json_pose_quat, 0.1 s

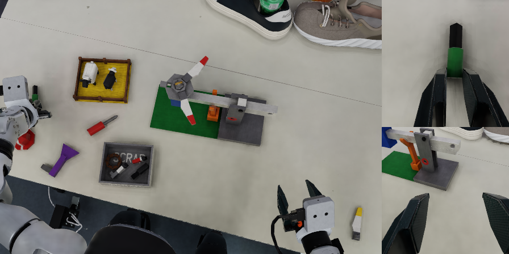R 247 -226 151, 83 43 -36, 46 -89 -1, 54. L 305 406 12, 53 25 -81, 43 -90 1, 15. Camera 79 -60 947, 28 8 -96, 27 -96 0
{"right": {"position": [0.247, -0.226, 0.151], "rotation": [0.138, -0.803, -0.190, -0.548], "gripper": 0.054}, "left": {"position": [0.305, 0.406, 0.012], "rotation": [0.065, -0.928, -0.211, -0.301], "gripper": 0.015}}

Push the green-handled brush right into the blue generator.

{"left": {"rotation": [0.065, -0.928, -0.209, -0.301], "gripper": 0.003}}
